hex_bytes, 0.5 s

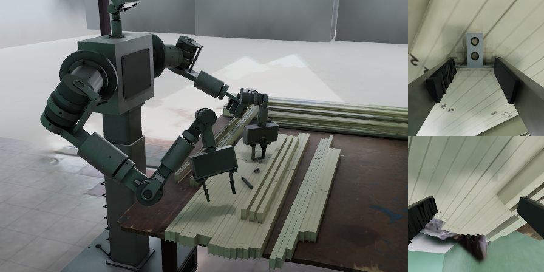R 62 773 1491, 22 96 -20, 94 -16 31, 94. L 263 844 2019, -5 99 9, -94 -1 -35, 47. Camera 909, 0 34 94, 100 0 0

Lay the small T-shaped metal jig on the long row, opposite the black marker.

8008008008008008000528008008008008008005BE
